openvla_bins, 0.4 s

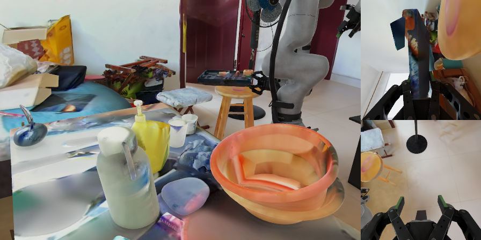R 957 -486 1700, -18 63 75, 94 -12 32, 91. L 385 -226 1667, -87 -20 44, -1 92 40, 50. Camera 564, 0 -92 -39

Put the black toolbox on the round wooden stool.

128 128 128 128 128 128 255 167 120 149 129 149 138 26
